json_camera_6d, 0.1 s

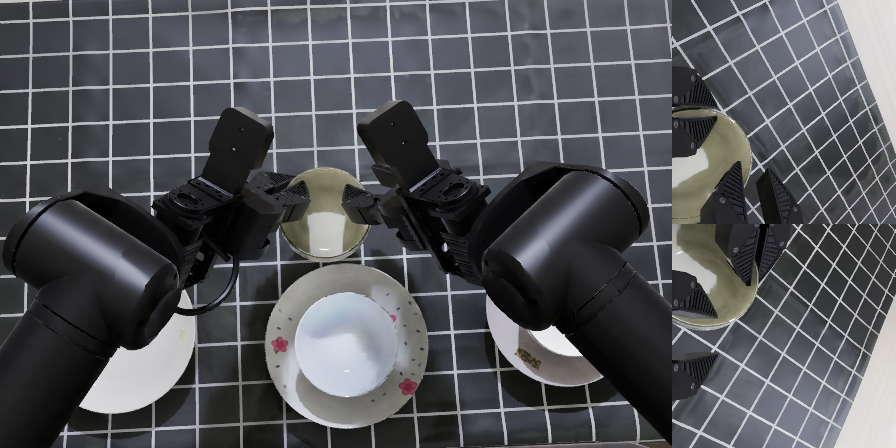R 38 -44 965, -36 -18 91, 79 -58 20, 34. L -52 -39 966, 32 -21 92, 85 50 -18, 7. Camera 1040, 0 -19 -98
{"right": {"position": [0.038, -0.044, 0.965], "rotation": [-0.499, -0.793, -0.350, 0.787, -0.584, 0.201], "gripper": 0.034}, "left": {"position": [-0.052, -0.039, 0.966], "rotation": [0.425, -0.840, -0.338, 0.845, 0.502, -0.183], "gripper": 0.007}}

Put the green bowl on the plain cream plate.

{"right": {"position": [0.036, -0.043, 0.965], "rotation": [-0.497, -0.793, -0.351, 0.785, -0.584, 0.206], "gripper": 0.035}, "left": {"position": [-0.049, -0.039, 0.964], "rotation": [0.422, -0.839, -0.343, 0.843, 0.502, -0.192], "gripper": 0.000}}
